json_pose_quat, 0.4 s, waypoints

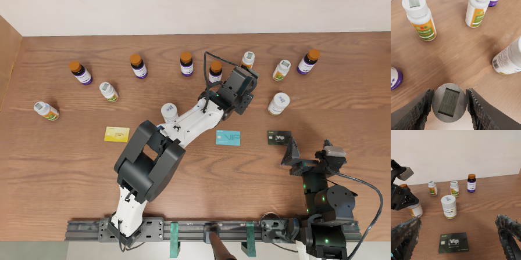R 237 -267 173, 99 -8 -14, -9 -99 -8, 94. L 438 -103 85, 54 -41 -74, -61 -79 -1, 38. Camera 63 39 788, 33 2 -94, 0 -100 -2
{"right": {"position": [0.237, -0.267, 0.173], "rotation": [0.002, 0.752, -0.060, 0.657], "gripper": 0.094}, "left": {"position": [0.438, -0.103, 0.085], "rotation": [0.114, 0.881, -0.304, 0.344], "gripper": 0.038}}

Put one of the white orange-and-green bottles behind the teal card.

{"left": {"position": [0.441, -0.119, 0.087], "rotation": [0.126, 0.871, -0.316, 0.354], "gripper": 0.000}}
